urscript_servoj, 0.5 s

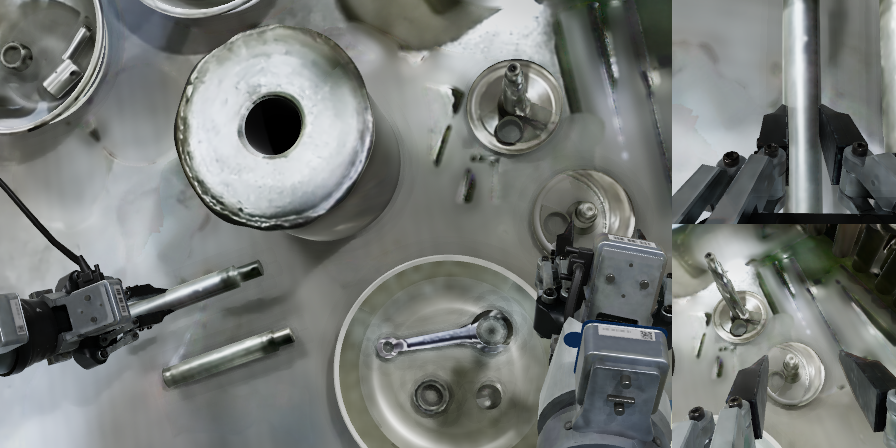R joints -61 28 -28 119 75 0 56, 355 -261 190, 64 -8 -77, -13 -99 0, 49. L joints 6 -41 99 -88 -50 0 -2, 297 163 39, 18 -46 -87, -94 -35 -1, 18. Camera 300 -194 880, 9 21 -97, 2 -98 -21
servoj([-1.0701, 0.4971, -0.4901, 2.0696, 1.3120, -0.0020, 0.9765]) # right
rq_move(133) # right
servoj([0.1101, -0.7100, 1.7339, -1.5301, -0.8813, -0.0004, -0.0361]) # left
rq_move(210) # left

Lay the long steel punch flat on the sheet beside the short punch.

rq_move(128) # right
servoj([0.1511, -0.7516, 1.7307, -1.4627, -0.8872, -0.0314, -0.0326]) # left
rq_move(255) # left
